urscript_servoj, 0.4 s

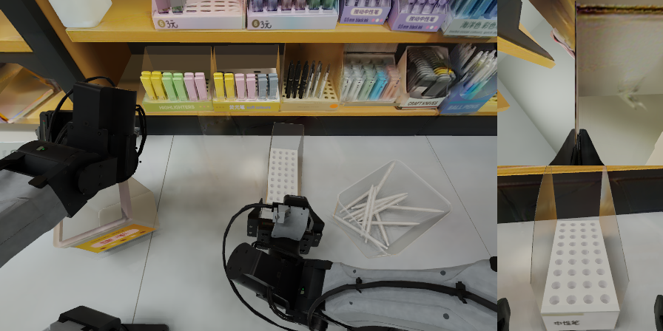R joints 70 92 33 8 70 50, 246 -58 92, 96 -12 -27, -12 -99 1, 98. L joints -15 69 53 -27 -74 88, 299 361 270, 45 88 -19, -64 17 -75, 2. Camera 25 20 581, 56 0 -83, 0 -100 0
servoj([1.2274, 1.6126, 0.5701, 0.1338, 1.2134, 0.8719]) # right
rq_move(1) # right
servoj([-0.2618, 1.2021, 0.9290, -0.4731, -1.2931, 1.5417]) # left
rq_move(249) # left

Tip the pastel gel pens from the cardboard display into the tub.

rq_move(0) # right
servoj([-0.2599, 1.3620, 0.9778, -0.6148, -1.4336, 1.7593]) # left
rq_move(255) # left
